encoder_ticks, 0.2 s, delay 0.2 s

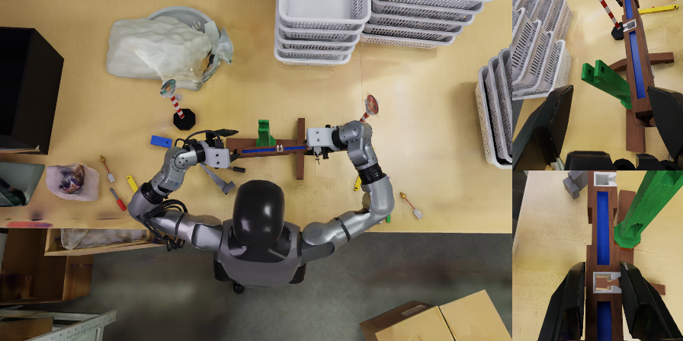R joints -80 -73 39 2 39 26 91, 272 -105 242, -10 67 -74, 99 16 1, 24. L joints -41 83 17 -37 -51 41 -57, 247 93 301, 42 -77 -47, -83 -12 -55, 60. Camera -48 9 1340, 21 2 -98, 10 -100 0
1135,1222,2493,2075,2487,2341,3078,24,1581,2988,2237,1628,1465,2518,1404,60

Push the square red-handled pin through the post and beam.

885,1425,2567,2195,2437,2555,3055,0,1596,2985,2259,1624,1466,2528,1406,61
